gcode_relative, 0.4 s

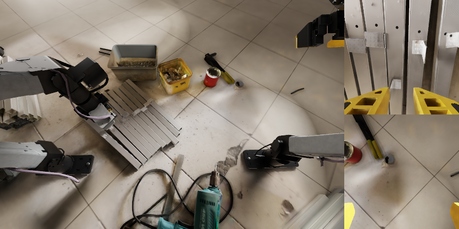R 272 -438 311, 49 1 -87, 2 -100 -1, 94. L 174 255 82, 5 -6 -100, -74 67 -8, 22. Camera -82 -4 559, 47 -2 -88, -3 -100 1

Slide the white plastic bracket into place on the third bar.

T2 G91 G1 X15.9 Y2.1 Z-3.8 A-0.1 B0.2 C-0.1 S22.9
